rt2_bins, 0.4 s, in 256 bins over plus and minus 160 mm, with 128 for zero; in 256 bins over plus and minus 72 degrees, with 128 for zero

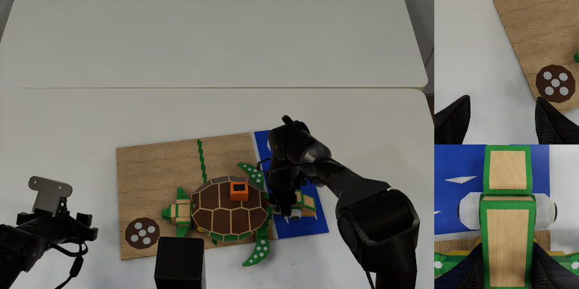R 329 -135 83, 0 -2 -100, -100 -8 0, 31. L 217 268 171, 64 -10 -76, -17 -99 -1, 51. Camera -239 -34 1082, 58 3 -82, 6 -100 0

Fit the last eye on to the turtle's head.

0 128 130 126 129 128 128 113 128 128 128 128 128 128 123
